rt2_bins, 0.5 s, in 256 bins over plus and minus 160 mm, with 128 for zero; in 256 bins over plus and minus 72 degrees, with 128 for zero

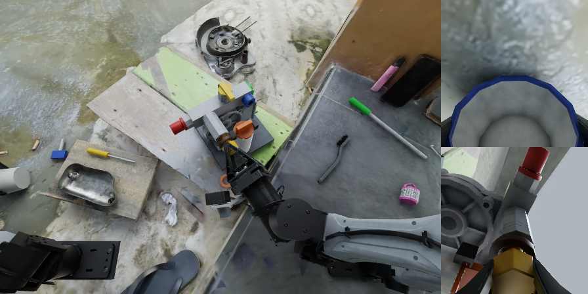R 219 -25 287, 86 51 -2, -21 38 90, 28. L 210 691 46, 6 -21 -98, 97 25 0, 80. Camera 54 0 692, 39 0 -92, 0 -100 0

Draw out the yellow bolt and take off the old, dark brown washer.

0 128 128 127 128 128 128 255 128 128 128 128 128 128 154
